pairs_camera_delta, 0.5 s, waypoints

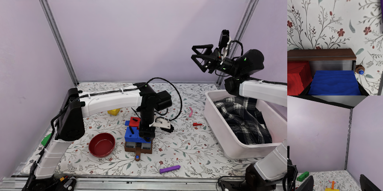R 205 -171 541, -93 -38 -1, 27 -69 67, 72. L 23 181 635, 6 78 62, -12 63 -77, 60. Camera 649, -1 -77 -64

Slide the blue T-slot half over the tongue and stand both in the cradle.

R: position x=+0 y=+0 z=-1 rotation rx=+0.0 ry=+0.0 rz=-0.4 grip=+1 | L: position x=+1 y=+6 z=+5 rotation rx=+0.1 ry=-1.8 rz=+1.2 grip=-41
